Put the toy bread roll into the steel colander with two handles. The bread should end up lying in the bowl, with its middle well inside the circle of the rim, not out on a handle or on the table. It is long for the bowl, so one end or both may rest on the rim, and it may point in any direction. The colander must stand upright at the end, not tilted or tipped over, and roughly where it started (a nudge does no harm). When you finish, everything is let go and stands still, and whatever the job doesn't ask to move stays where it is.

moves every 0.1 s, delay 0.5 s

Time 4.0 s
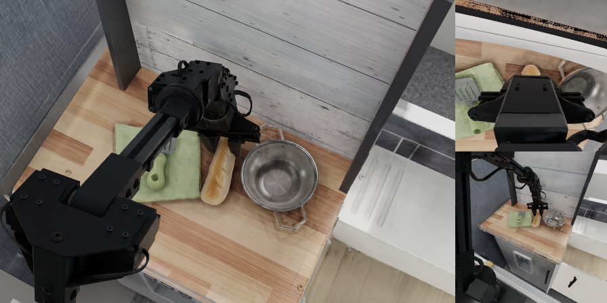C567 R501686332516598491404517522024

R525464496501497500490
R538481491500496500490
R541502489500498500490
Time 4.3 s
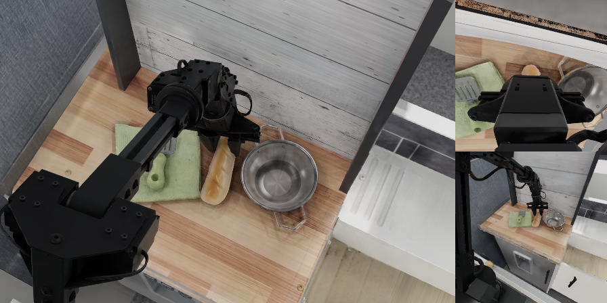C567 R501684331516598490404517523024

R536513492501499500490
R523524493499498501490
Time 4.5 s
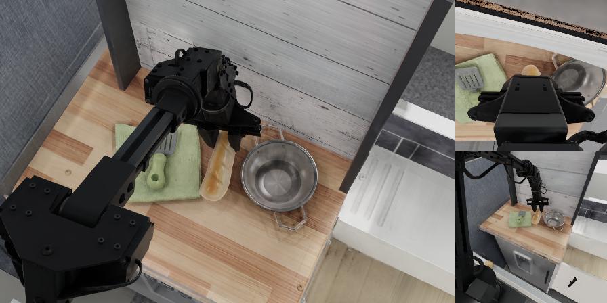C567 R501677331516598489404518521024

R514526494498498500490
R507522496
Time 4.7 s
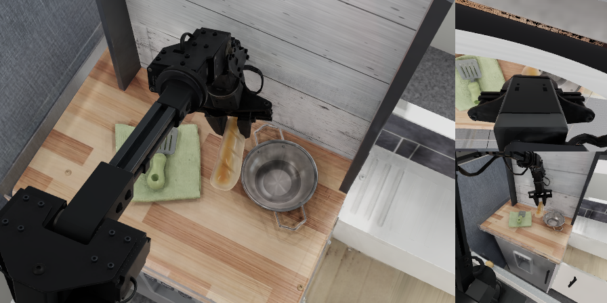C567 R506669331517598491403518517024

R503516499499500501490
R500511499
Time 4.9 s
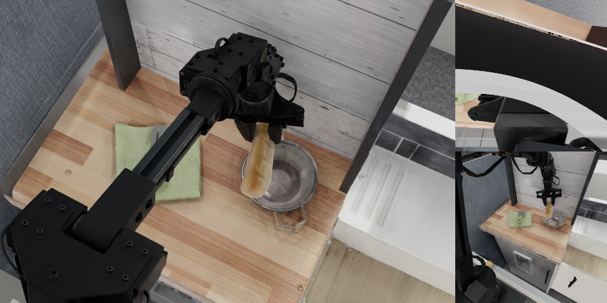C567 R514669328517598491403518516024

R500506499
R500504499
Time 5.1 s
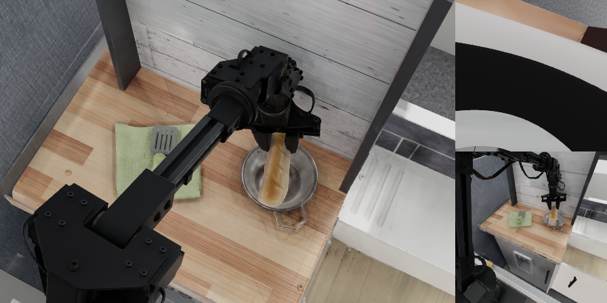C567 R518673328517598492403518515024

R500504499
R500504500
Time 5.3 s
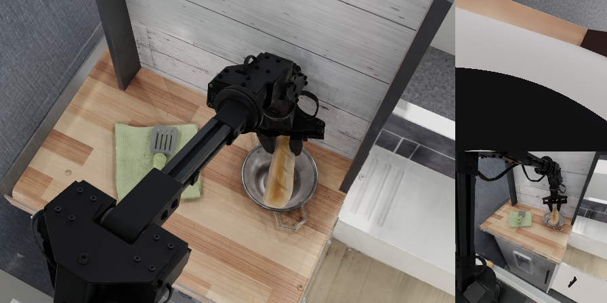C567 R519676328517598492403518515024

R500503500
R500503500
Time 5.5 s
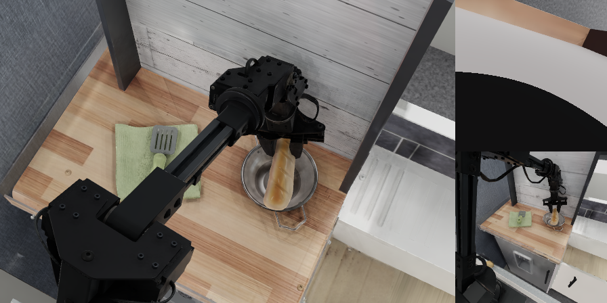C567 R519677328517598492403518515024

hold
hold
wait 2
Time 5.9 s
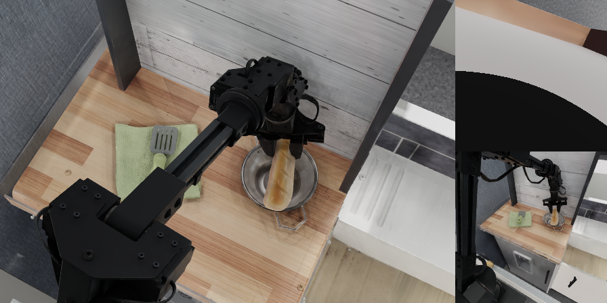C567 R519678328517598491403518515024

hold
R500500500500500500518
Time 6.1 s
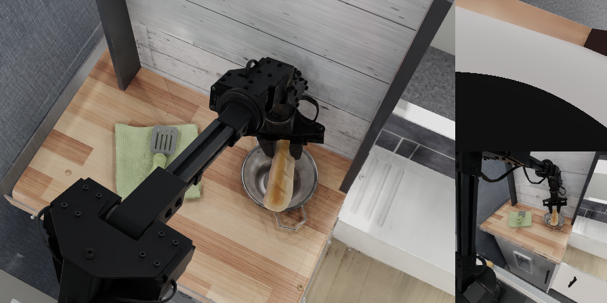C567 R519678327517598491403518515024

R500500500500500500518
R501499500500500499515
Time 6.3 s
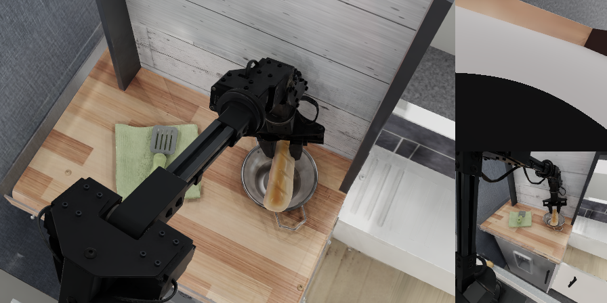C567 R519678327516598491403518515024

R500500500
hold
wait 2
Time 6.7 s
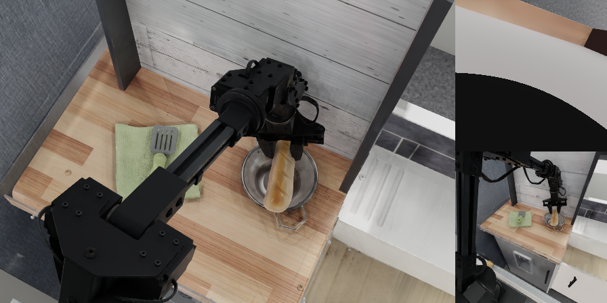C567 R519678327516598491403518515032

R497483504502500500516
R495465508505499499516
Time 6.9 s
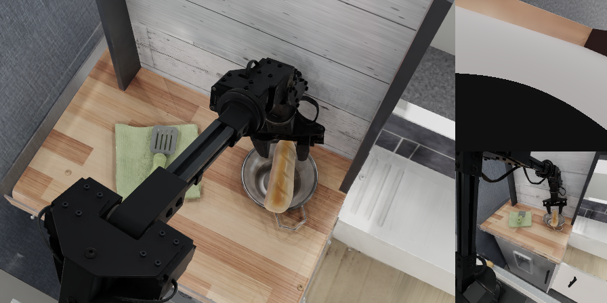C567 R519678328517598491403518515040

R494459506504498498509
R494458503503499499500
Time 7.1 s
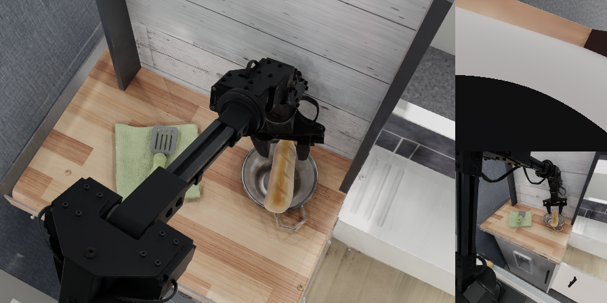C567 R519678328517598491403518515040

R495473501501499500500
R496486500499499501500
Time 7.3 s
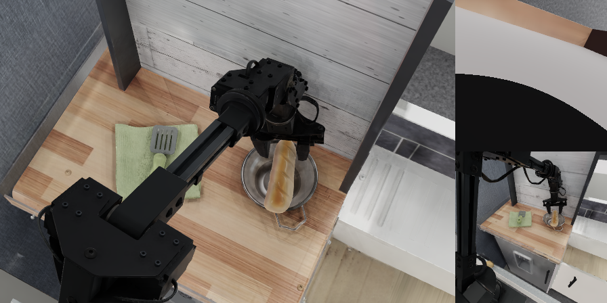C567 R519678328517598491403518515043

R497493500
R499495502
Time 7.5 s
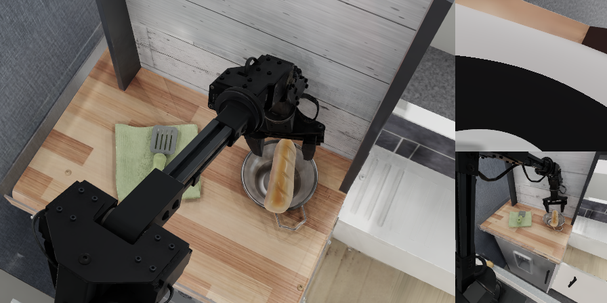C567 R519674327517598492403518515055

R499497502
R498497502
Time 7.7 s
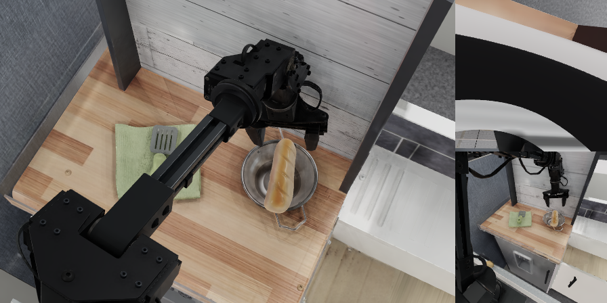C567 R519667327518598493403519516055

R498497501
R498498501
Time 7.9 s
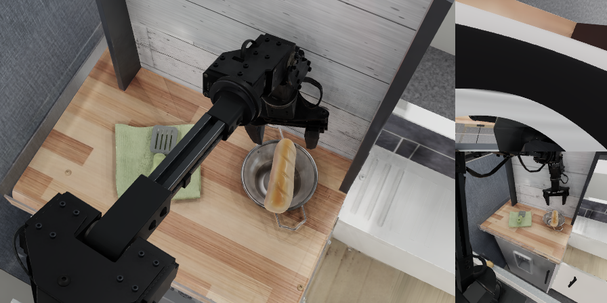C567 R519665326517598491403518516055

R499498501
R499498501
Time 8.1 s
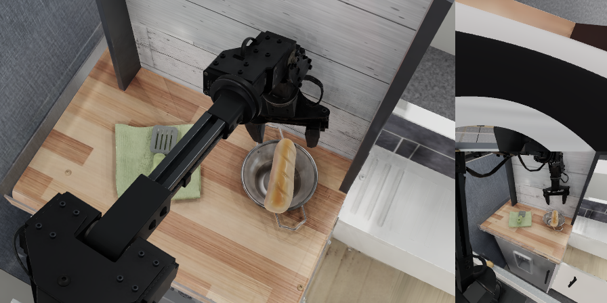C567 R519665327517598491403518516055

hold
hold
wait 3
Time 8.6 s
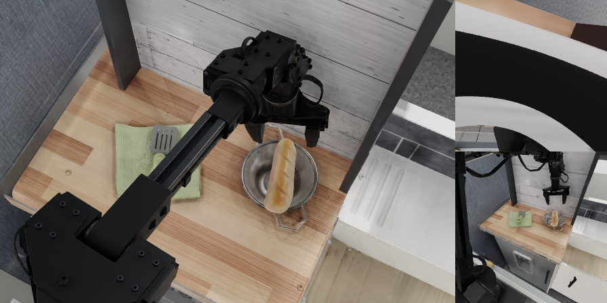C567 R519664327517598491403518515055

hold
hold
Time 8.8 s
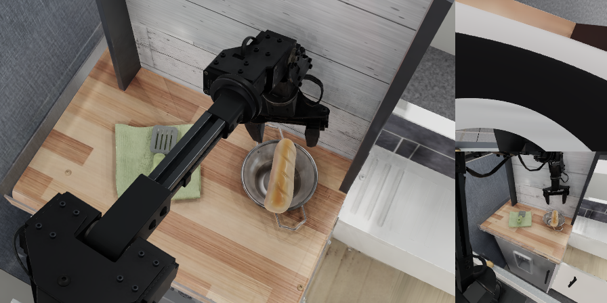C567 R519664327517598491403518515055

hold
hold
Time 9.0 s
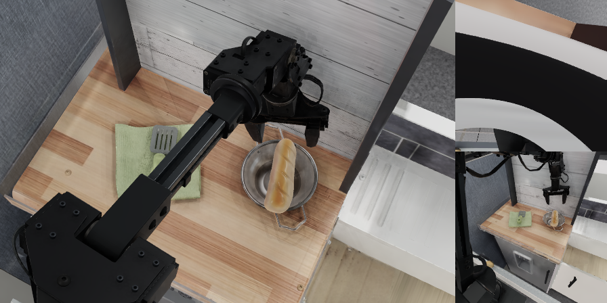C567 R518664327517598491403518515055

hold
hold
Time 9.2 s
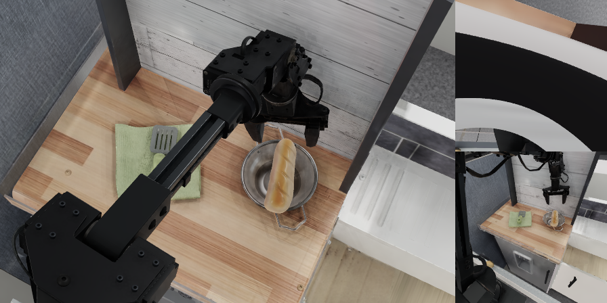C567 R518664327517598491403518515055

hold
hold
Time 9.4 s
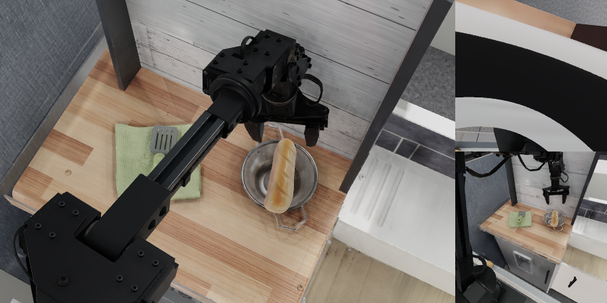C567 R518664327517598491403518515055

hold
hold
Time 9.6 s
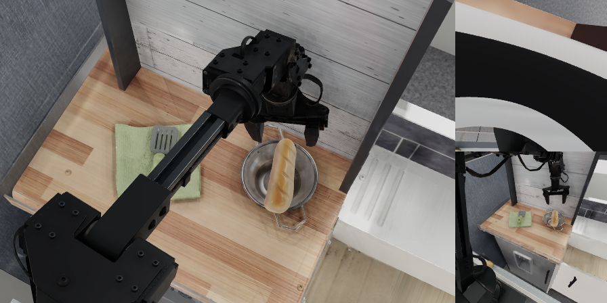C567 R518664327517598491403518515055

done
